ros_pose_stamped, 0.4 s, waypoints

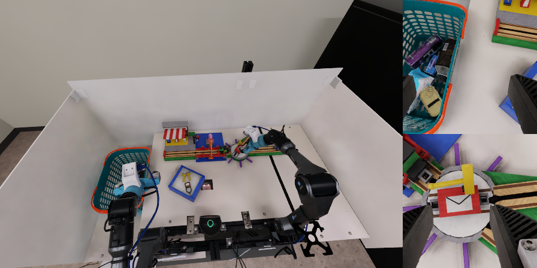R 416 -205 110, 40 31 -86, 62 -79 1, 55. L 213 326 225, 70 12 -71, 17 -99 1, 90. Camera -68 77 866, 62 -3 -79, -7 -100 -1
right_pose: {position: {x: 0.4157, y: -0.2046, z: 0.1096}, orientation: {x: -0.911, y: -0.317, z: -0.250, w: 0.082}}
right_gripper: {position: 0.0549}
left_pose: {position: {x: 0.2131, y: 0.3261, z: 0.2251}, orientation: {x: -0.920, y: -0.079, z: -0.383, w: 0.030}}
left_gripper: {position: 0.0896}

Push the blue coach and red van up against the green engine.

right_pose: {position: {x: 0.3998, y: -0.2289, z: 0.1134}, orientation: {x: -0.957, y: -0.153, z: -0.240, w: 0.048}}
right_gripper: {position: 0.0364}
left_pose: {position: {x: 0.2130, y: 0.3261, z: 0.2252}, orientation: {x: -0.920, y: -0.079, z: -0.383, w: 0.030}}
left_gripper: {position: 0.0904}
